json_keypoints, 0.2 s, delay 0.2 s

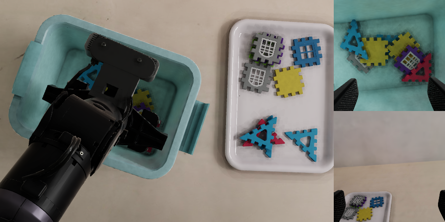R 188 -281 225, 99 11 -12, 9 -99 -12, 100. L 294 139 109, 15 -8 -99, -37 -93 2, 75. Camera 264 103 729, 5 -6 -100, 3 -100 7
{"right": {"points": [69.3, -294.2, 239.2, 182.2, -222.2, 232.0, 193.3, -340.7, 218.1]}, "left": {"points": [276.1, 148.8, 227.0, 276.2, 94.6, 109.8, 311.1, 182.9, 107.5]}}

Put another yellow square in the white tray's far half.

{"right": {"points": [69.2, -294.2, 239.3, 182.2, -222.3, 232.2, 193.3, -340.8, 218.4]}, "left": {"points": [278.6, 160.3, 194.4, 280.6, 106.8, 76.8, 314.2, 196.5, 75.5]}}
